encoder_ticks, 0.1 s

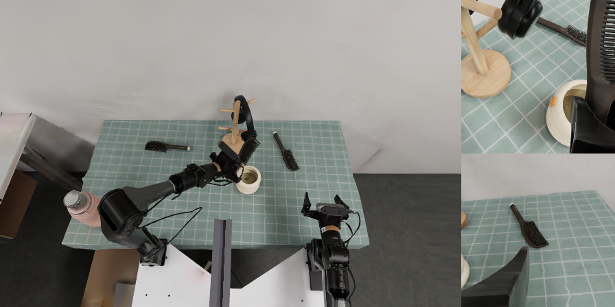R joints -2 0 2 5 21 0, 174 -298 210, 94 -3 -35, -4 -100 -3, 100. L joints -45 88 -47 -12 4 12, 297 6 203, 52 -55 -65, -71 -70 3, 19. Camera -131 20 1099, 47 1 -88, 3 -100 1
2021,2053,2071,2108,2286,2046,100,1531,3052,1509,1911,2098,2189,19

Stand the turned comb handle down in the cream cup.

2021,2053,2071,2108,2286,2046,100,1453,3128,1498,1788,1830,2227,7
